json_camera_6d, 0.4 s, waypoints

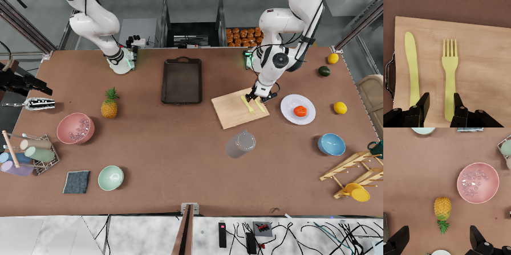R -575 -128 558, 1 22 97, -100 4 1, 89. L 390 -185 967, 2 31 95, -91 39 -10, 39. Camera 930, -2 -33 -94
{"right": {"position": [-0.575, -0.128, 0.558], "rotation": [0.035, 0.974, -0.224, -0.999, 0.038, 0.006], "gripper": 0.089}, "left": {"position": [0.390, -0.185, 0.967], "rotation": [0.403, 0.869, -0.288, -0.915, 0.390, -0.105], "gripper": 0.039}}

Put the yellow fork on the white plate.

{"right": {"position": [-0.575, -0.128, 0.558], "rotation": [0.035, 0.974, -0.224, -0.999, 0.038, 0.006], "gripper": 0.089}, "left": {"position": [0.371, -0.193, 0.972], "rotation": [0.431, 0.850, -0.302, -0.902, 0.414, -0.120], "gripper": 0.037}}
